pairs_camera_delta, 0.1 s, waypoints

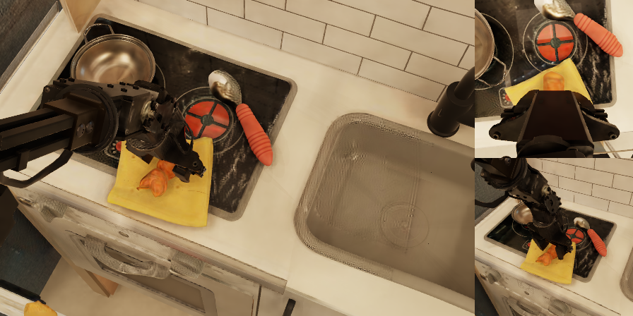R -74 2 632, 10 27 96, 87 44 -22, 42. Camera 666, 0 -44 -90

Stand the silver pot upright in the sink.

position x=-3 y=-13 z=-18 rotation rx=+0.1 ry=-0.6 rz=-0.2 grip=+1
